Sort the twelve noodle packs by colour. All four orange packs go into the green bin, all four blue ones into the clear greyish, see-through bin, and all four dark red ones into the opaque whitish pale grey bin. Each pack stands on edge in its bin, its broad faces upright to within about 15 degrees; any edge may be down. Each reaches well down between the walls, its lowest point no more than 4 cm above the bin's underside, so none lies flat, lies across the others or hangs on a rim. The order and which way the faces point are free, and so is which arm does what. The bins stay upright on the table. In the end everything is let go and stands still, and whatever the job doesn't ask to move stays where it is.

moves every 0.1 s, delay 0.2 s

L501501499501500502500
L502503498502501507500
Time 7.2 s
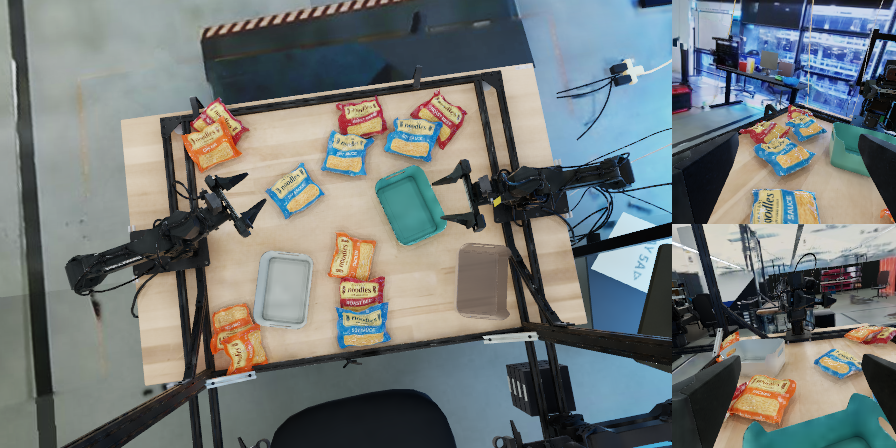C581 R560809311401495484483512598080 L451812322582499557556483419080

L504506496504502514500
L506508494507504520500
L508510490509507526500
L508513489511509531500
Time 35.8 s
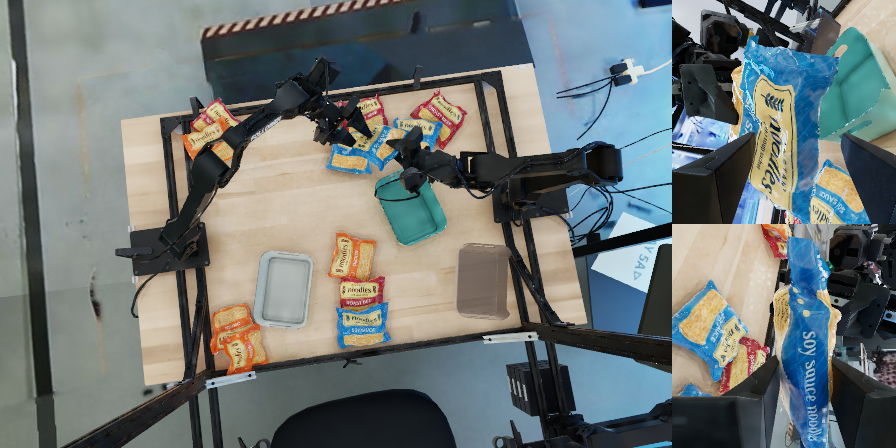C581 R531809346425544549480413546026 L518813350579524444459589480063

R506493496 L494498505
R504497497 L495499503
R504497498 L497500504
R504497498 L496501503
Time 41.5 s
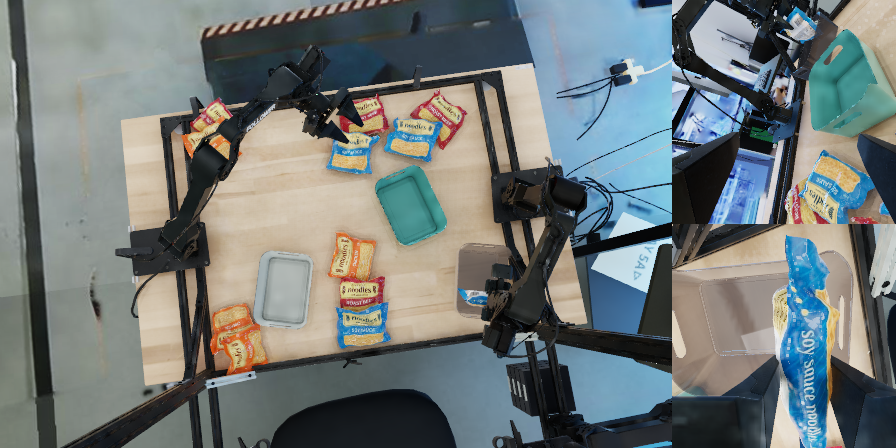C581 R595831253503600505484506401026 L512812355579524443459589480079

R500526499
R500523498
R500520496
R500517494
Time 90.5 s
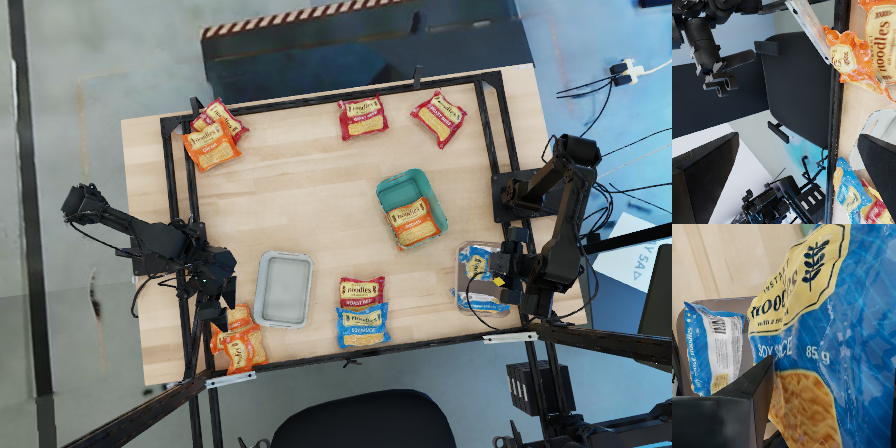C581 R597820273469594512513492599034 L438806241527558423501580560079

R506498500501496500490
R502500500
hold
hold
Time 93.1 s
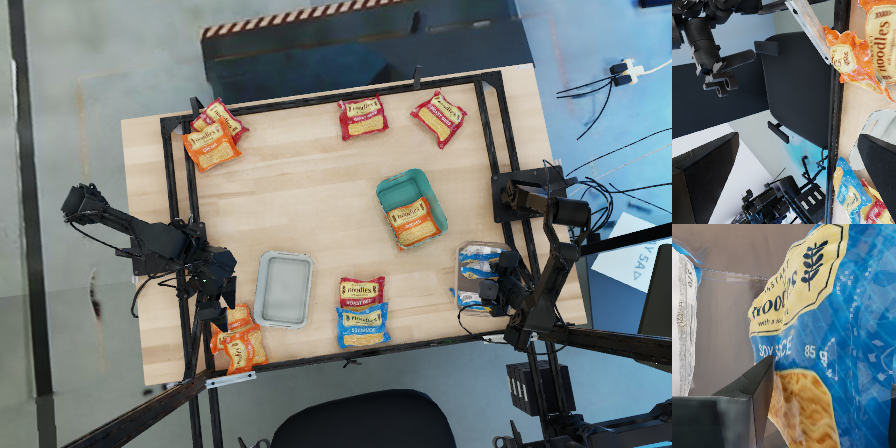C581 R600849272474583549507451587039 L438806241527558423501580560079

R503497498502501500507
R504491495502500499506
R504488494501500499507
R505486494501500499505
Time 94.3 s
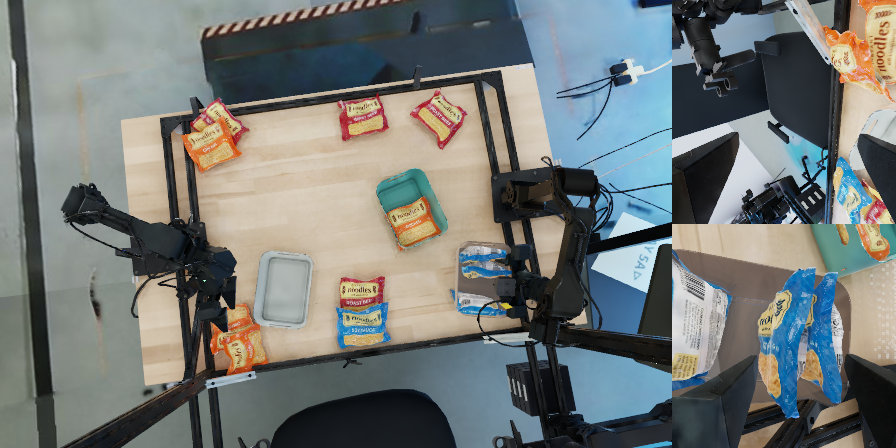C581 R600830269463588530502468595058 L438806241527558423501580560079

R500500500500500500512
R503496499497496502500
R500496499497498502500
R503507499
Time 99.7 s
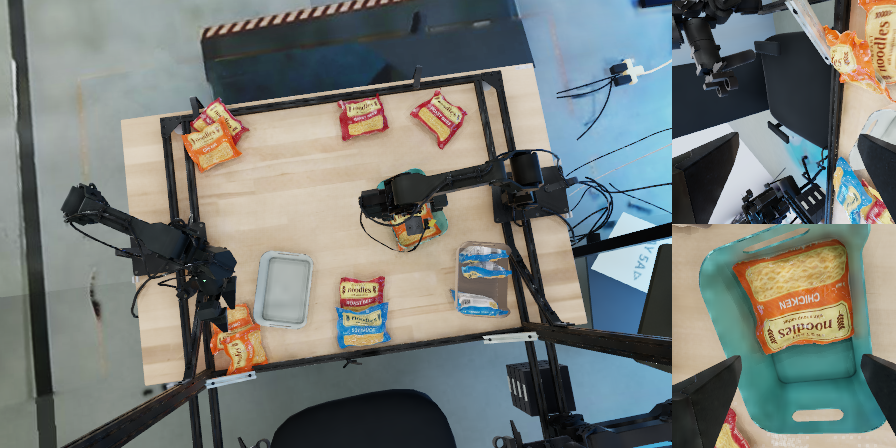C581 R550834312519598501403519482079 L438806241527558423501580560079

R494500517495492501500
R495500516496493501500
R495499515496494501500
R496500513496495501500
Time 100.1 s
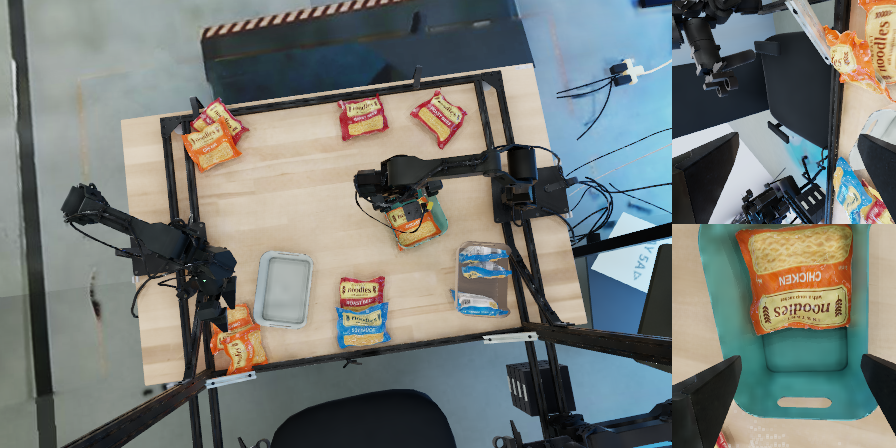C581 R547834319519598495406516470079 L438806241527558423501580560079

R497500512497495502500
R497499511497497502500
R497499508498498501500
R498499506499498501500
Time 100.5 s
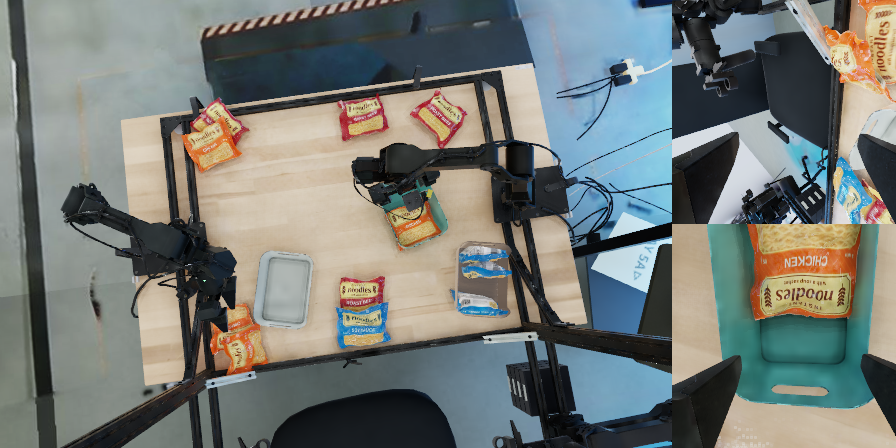C581 R546835323518598492409514462079 L438806241527558423501580560079

R498500505
R499500504
R499499503
R500499502
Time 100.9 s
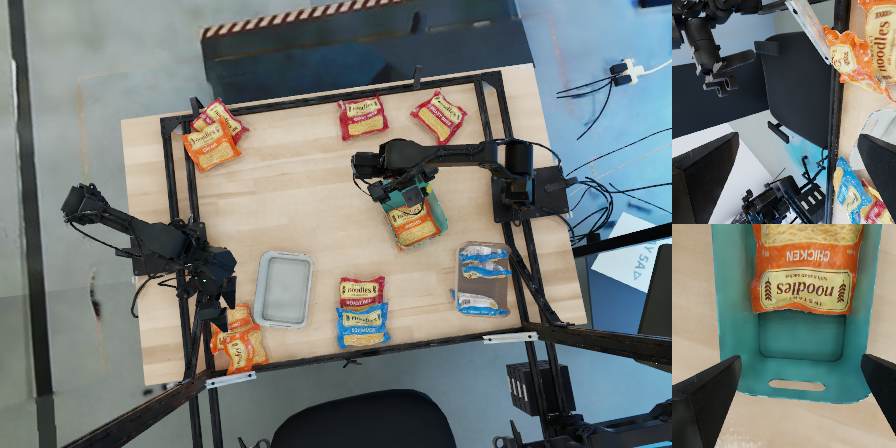C581 R546835325518598491410512458079 L438806241527558423501580560079

R499499503
R500500502
hold
hold
hold
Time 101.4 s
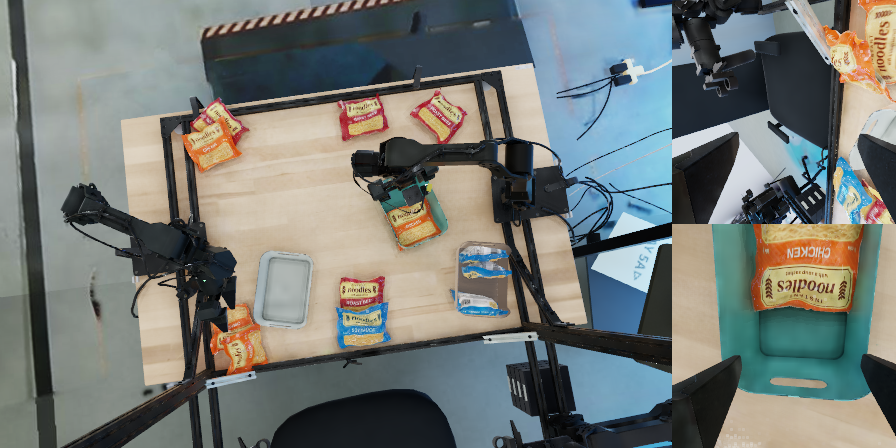C581 R546835325517598491410512459079 L438806241527558423501580560079

R499509499499501500460
R499518497500501500460
R501523497500501499460
R501524497500501499466
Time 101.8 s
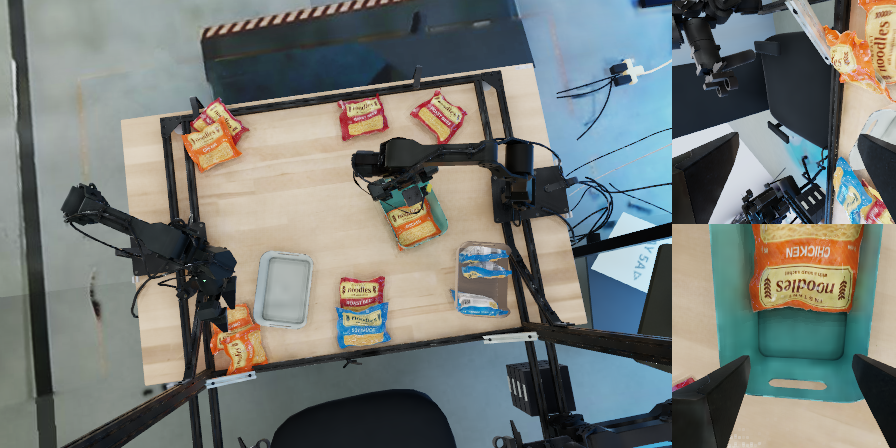C581 R545837325517598490409512459057 L438806241527558423501580560079

R500523497500501500472
R500523497500501500485
R500521497500500500495
R501520497
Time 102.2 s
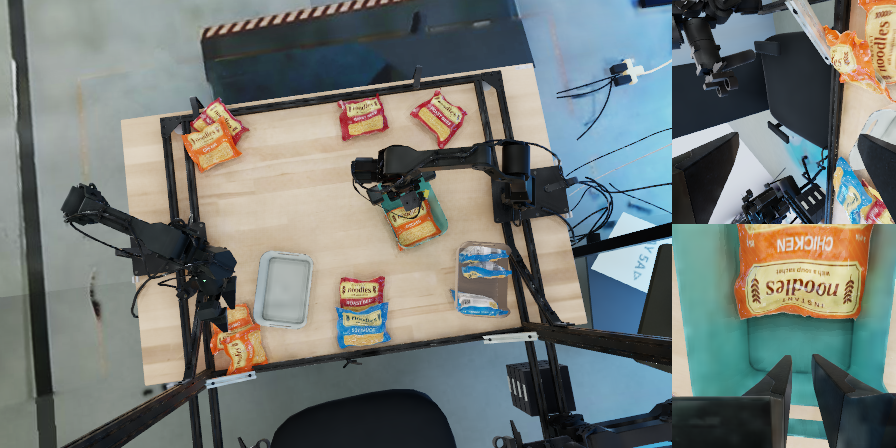C581 R545846324517598490409512461009 L438806241527558423501580560079

R502519497
R501517497
R501512499
R501510499
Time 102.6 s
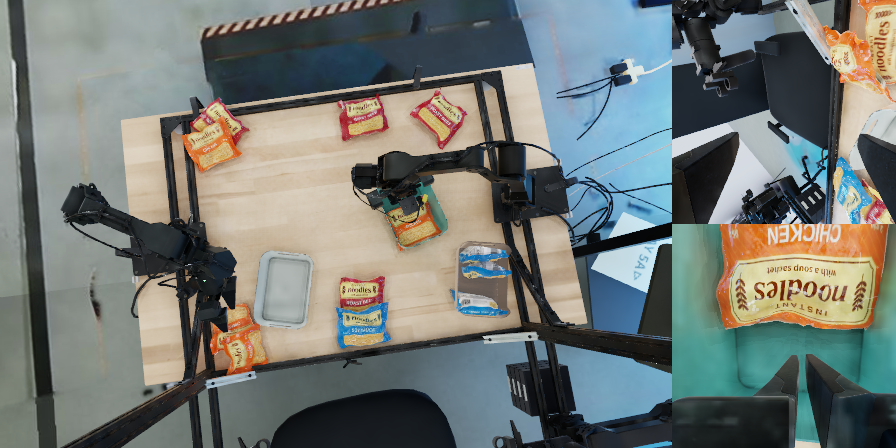C581 R546853323517598490409512460003 L438806241527558423501580560079

R501509499
R501509499
R500507500
R501506499
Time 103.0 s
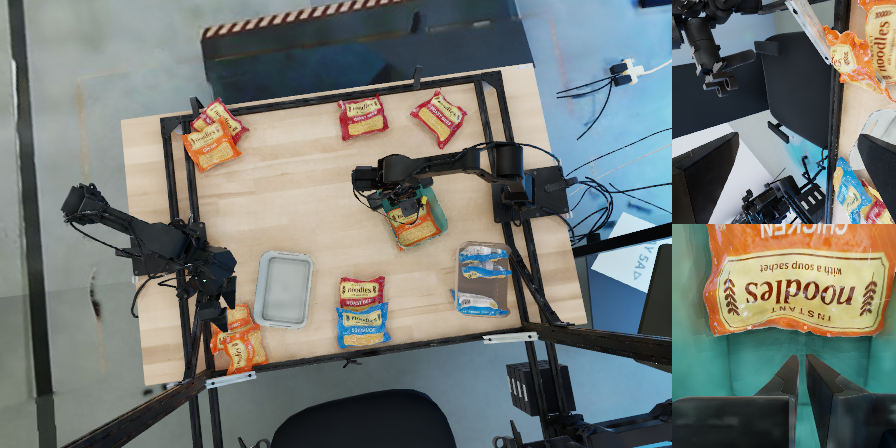C581 R546857322517598490409512460003 L438806241527558423501580560079

R500505500
R501505500
R501506500
R500505500
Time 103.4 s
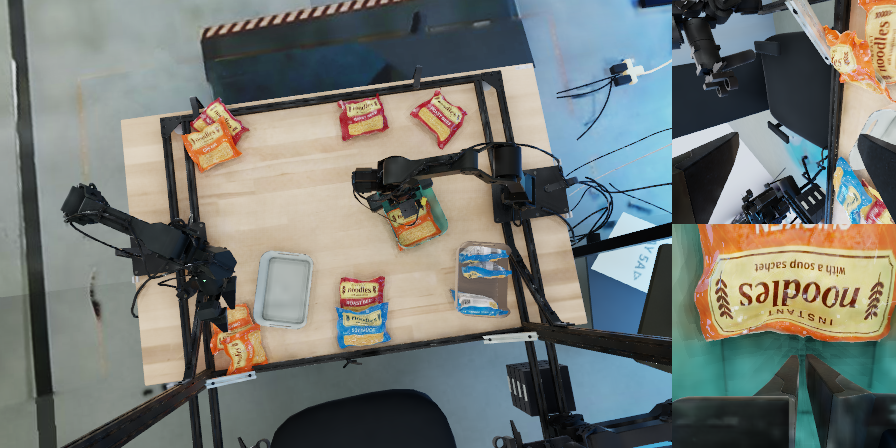C581 R546859322517598490409512460003 L438806241527558423501580560079

R501503500
hold
hold
hold
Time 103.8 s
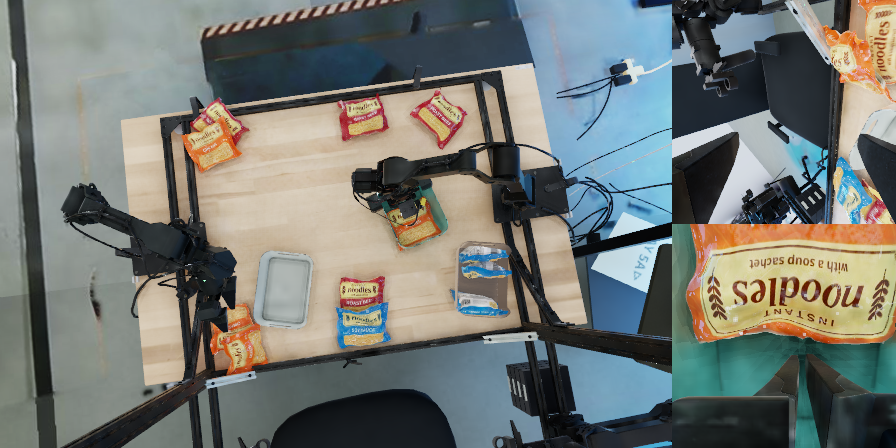C581 R546861322517598490409512460003 L438806241527558423501580560079

hold
R502503496
R504505492499501500500
R504504491
R503501491498500500500
R503497494495500498500
R502495496491501496500
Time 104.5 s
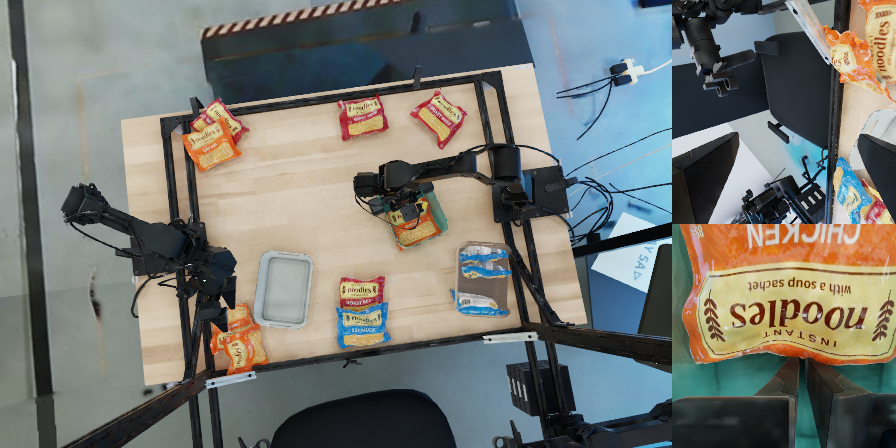C581 R548862320517598489409511461003 L438806241527558423501580560079

R501493497489501495500
R501494497489501496500
R500492498489501496500
R500491499487501495500
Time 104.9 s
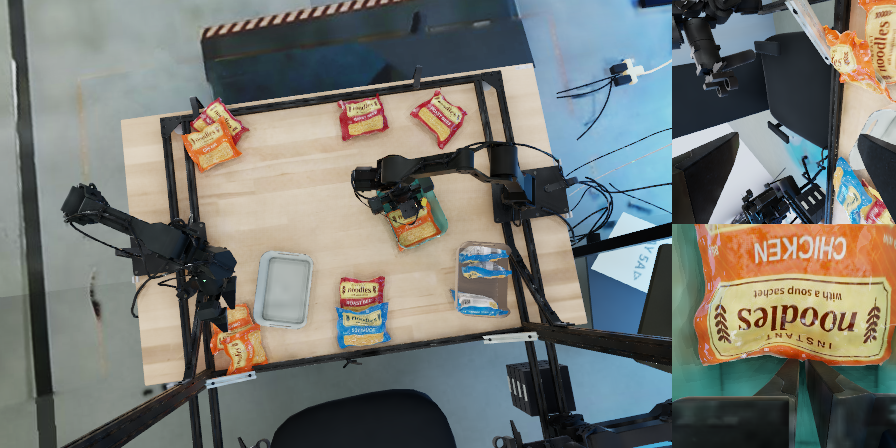C581 R548860318521595477408511461003 L438806241527558423501580560079

R500491499488501495500
R500491499490501496500
R500491499493501497500
R500491497494500497500
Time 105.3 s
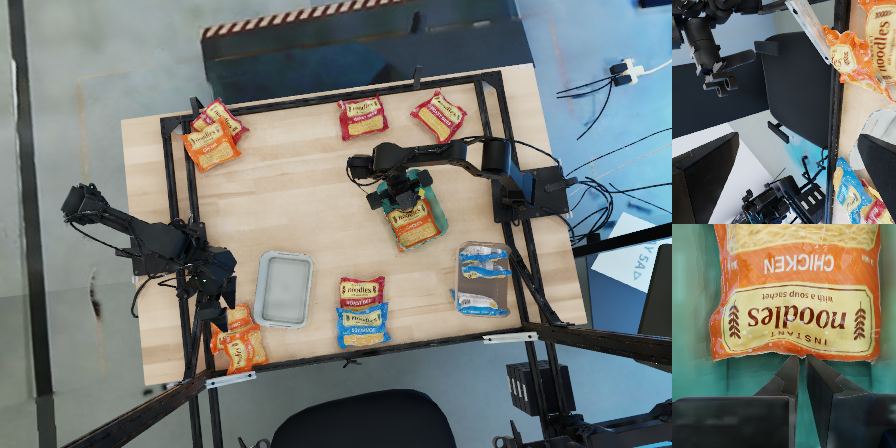C581 R548857317527589462408511461003 L438806241527558423501580560079

R501491496495500498500
R501490495495500498500
R501494498
R500497499
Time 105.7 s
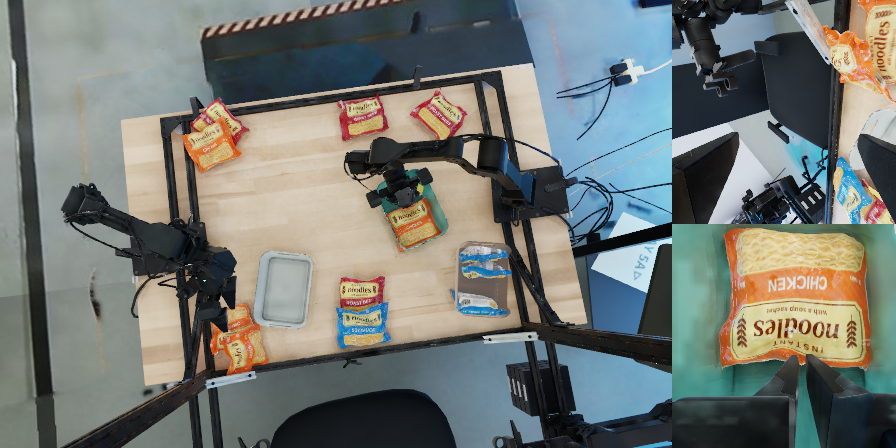C581 R549853316530584455409512461003 L438806241527558423501580560079

hold
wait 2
L501500501
L503499501500498501500
L507499501500496502500
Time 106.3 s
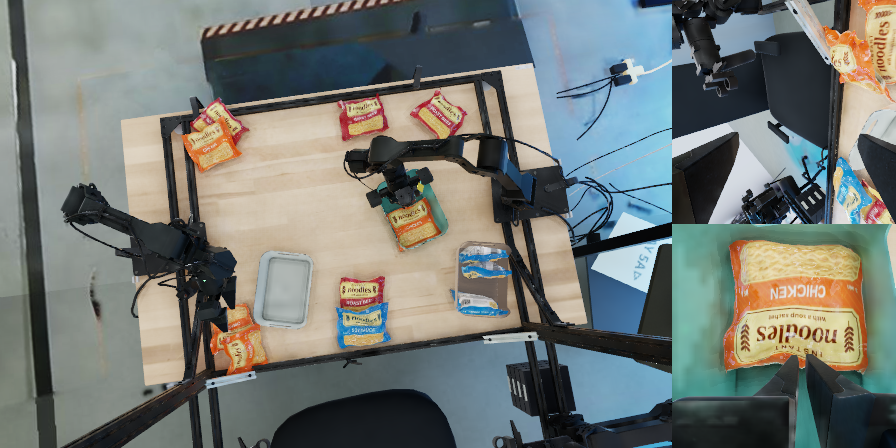C581 R549852316530583453409512461003 L438806241527558423501580560079

L510499500501494504500
L513498501501492505500
L516498501500490506500
L519497502500489506500
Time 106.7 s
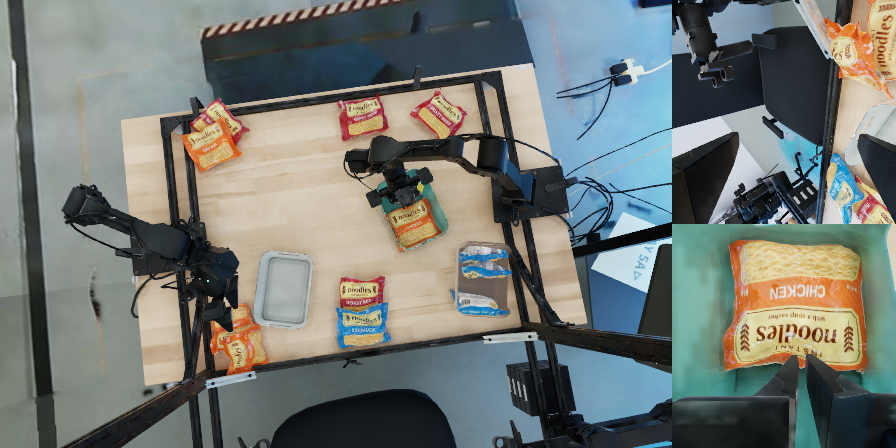C581 R549852316530583453409511461003 L441806241529560425495579561079

L523497503500487507500
L525497503500485508500
L528498503500483509500
L531498504500481510500
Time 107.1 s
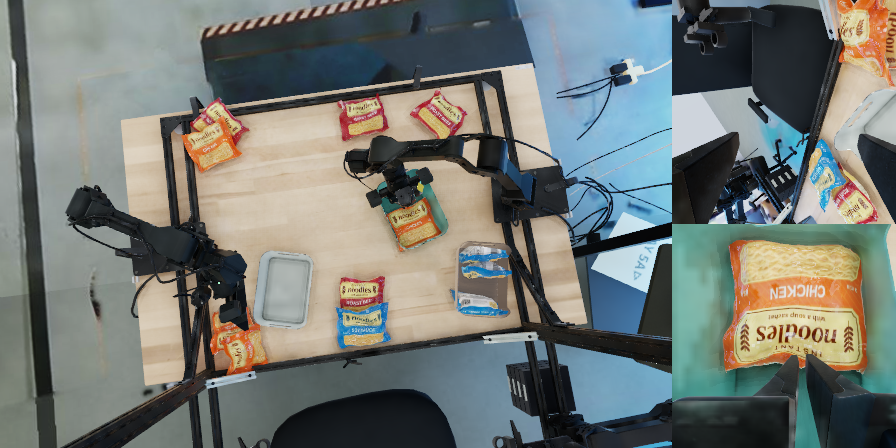C581 R549852316530583453409511461003 L449805242536563431477577559079

L533497504499480510500
L535498505498478509500
L537499505498477509500
L540500507497475509500
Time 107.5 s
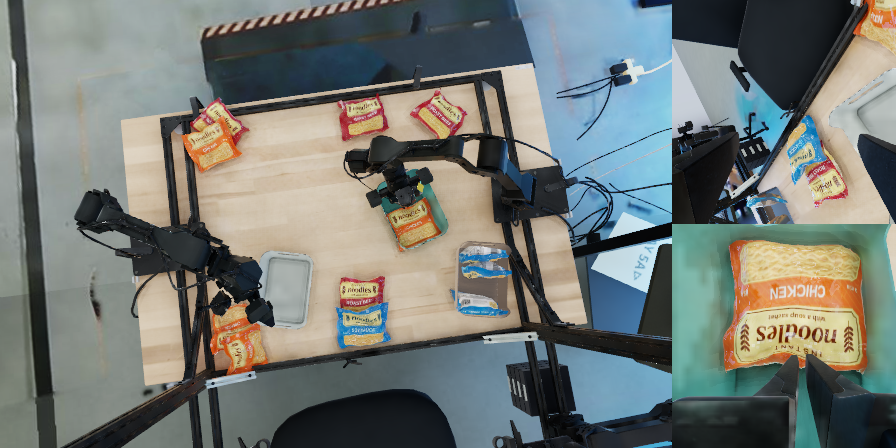C581 R549852316530583453409511461003 L462804244544568442452573550079

L541500507496474508500
L542502508495473508500
L543502508495472507500
L543503508494471506500
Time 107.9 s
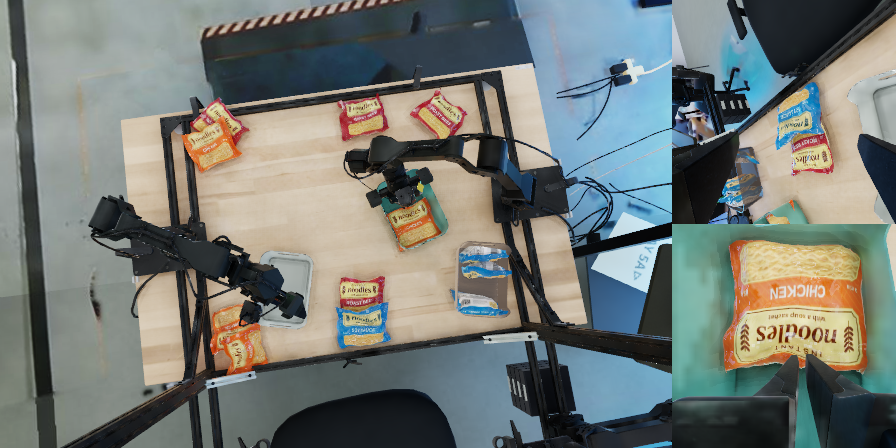C581 R549852316530583453409511461003 L478805247554572457431567526079

L544505510494471504500
L544506510493470503500
L544508511492469503500
L543508511491469501500
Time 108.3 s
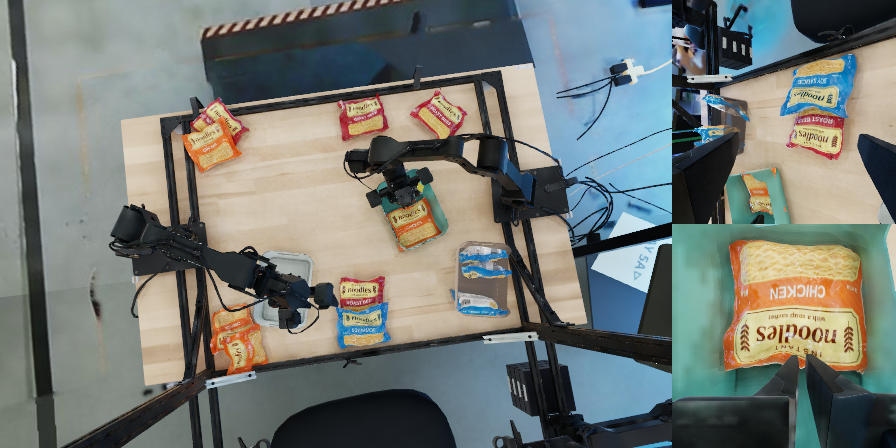C581 R549852316530583453409511461003 L495807250562574475422562491079

L542510511491470499500
L541511511491470498500
L540512512490470496500
L538514512490470495500
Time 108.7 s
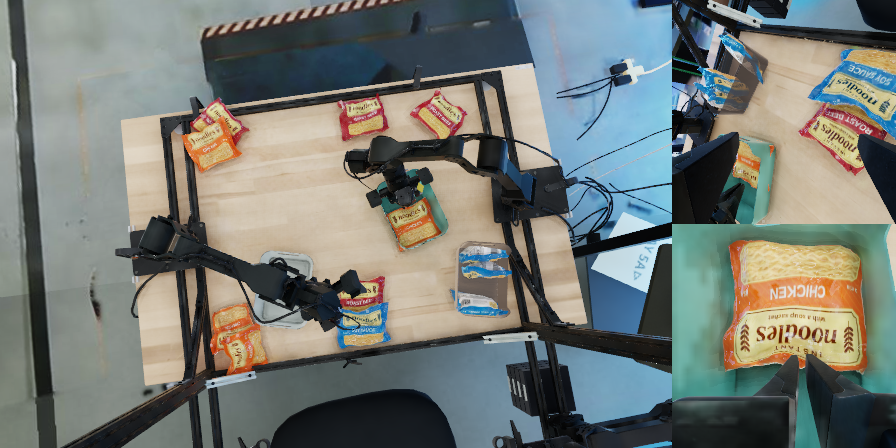C581 R549852316530583453409511461003 L512811254568573495434559453079

L536515512490470493500
L533516512490471492500
L532516512490472491500
L529517512491473490500
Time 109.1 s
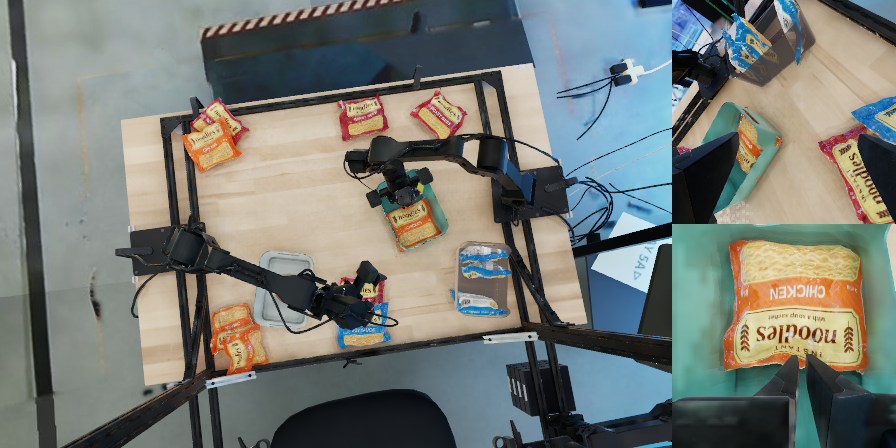C581 R549852316530583453409511461003 L527817259571568516465555424079

L526518511491475489500
L524519512491476488500
L522519512491477487500
L519518511492478487500
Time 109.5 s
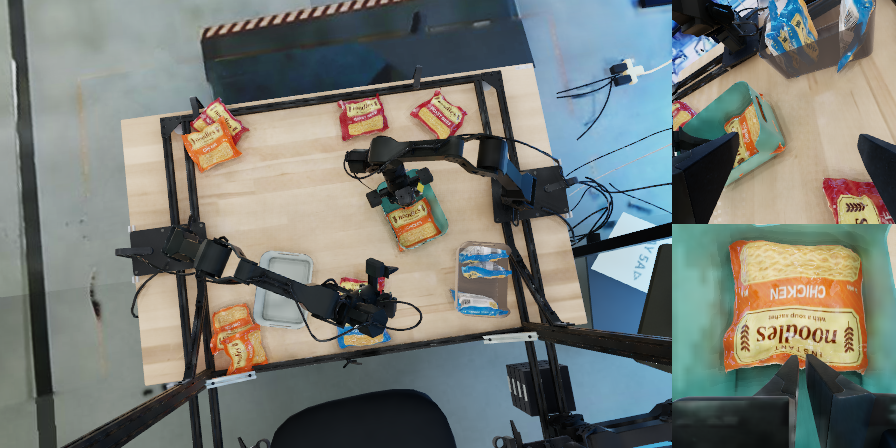C581 R549852316530583453409511461003 L538825264571561535503547412079

L517518511493479487500
L514518510493481486500
L512517509494482486500
L510517508494484487500
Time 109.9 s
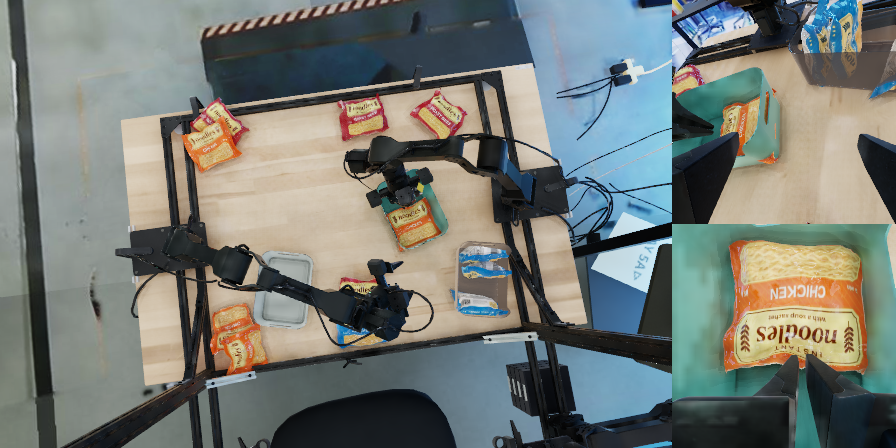C581 R549852316530583453409511461003 L545832268568552551538535414079

L508516508495486487500
L507515508496487488500
L506512506496488489500
L504511506497490490500
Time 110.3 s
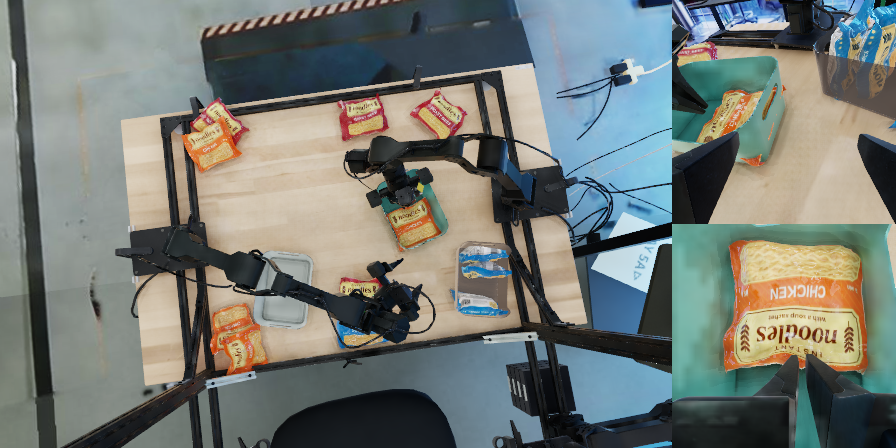C581 R549852316530583453409512461003 L549839271565543562561520423079

L503511505497492491500
L502509504498494492500
L502507503498495494500
L501505503499496496500
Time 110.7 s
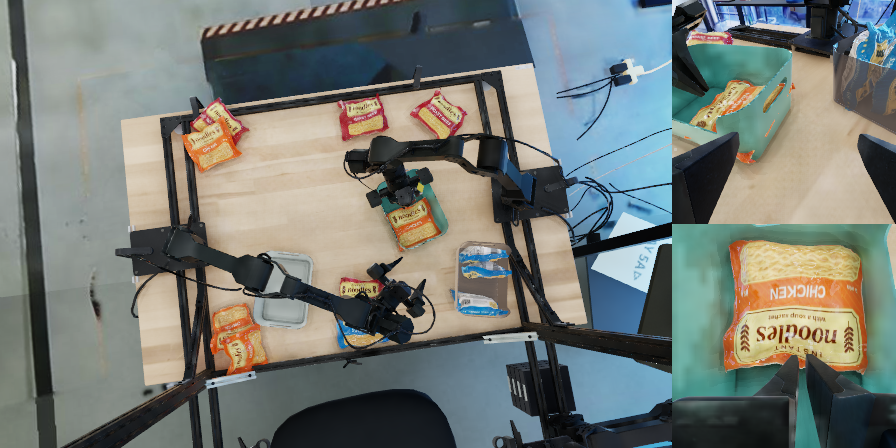C581 R549852316530583453409511461003 L550844274562537569572508431079

L501504502499497498500
hold
hold
hold
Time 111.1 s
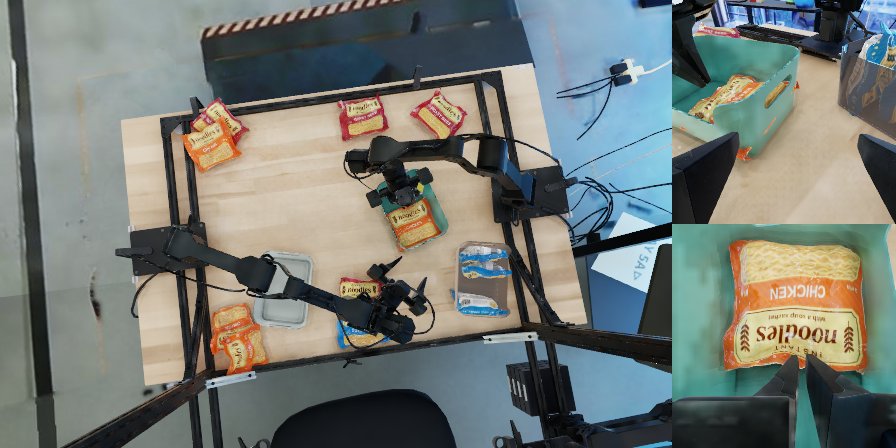C581 R549852316530583453409511461003 L551845274560535572576503435079

hold
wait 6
L501502502500500500460
L502503505500500500460
L502505506500500500460
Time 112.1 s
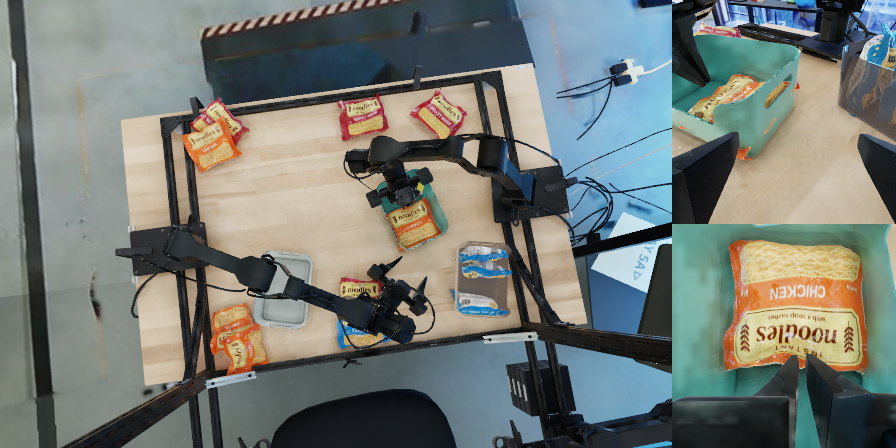C581 R549852316530583453409511461003 L551845275560535572576503435073

L502505505500501500467
L503505505500501500476
L503505505500500500488
L503504505500500500495
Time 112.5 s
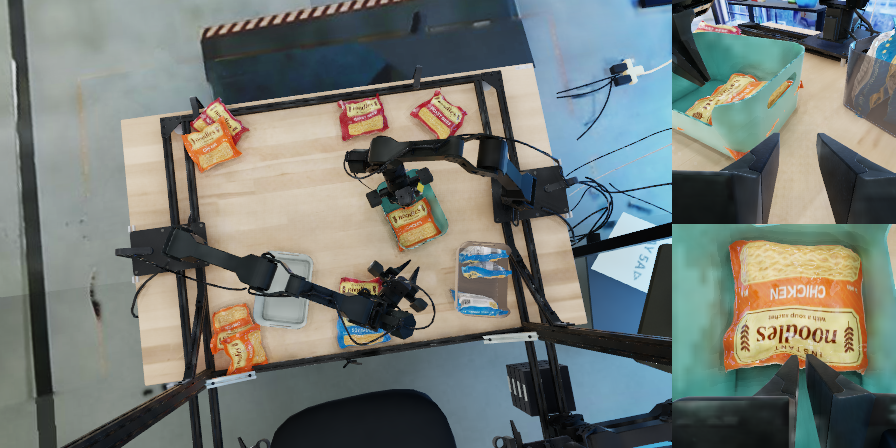C581 R549852316530583453409512461003 L552847277560535572576503435019

L503505505
L503504505
L503505505
L503505507
